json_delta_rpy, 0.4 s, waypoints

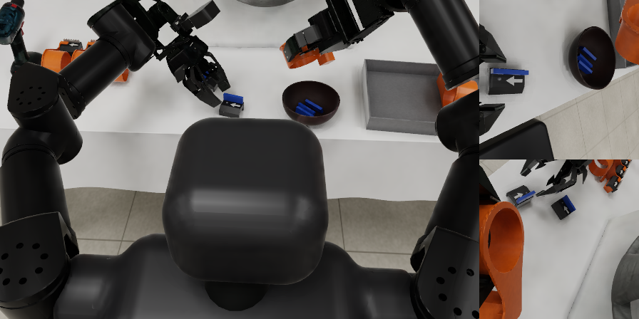R 591 -104 150, 39 51 -77, 59 -78 -21, 75. L 573 74 49, -19 -66 -72, -96 28 1, 51. Camera -216 -22 685, 68 5 -74, 5 -100 -2

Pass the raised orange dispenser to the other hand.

{"right": {"position": {"x": 2.4, "y": 43.0, "z": 6.7}, "rotation": {"roll": 5.2, "pitch": -0.1, "yaw": -5.1}, "grip": 0.33}, "left": {"position": {"x": -2.0, "y": -4.2, "z": 55.9}, "rotation": {"roll": -2.3, "pitch": -10.5, "yaw": 6.4}, "grip": 0.68}}
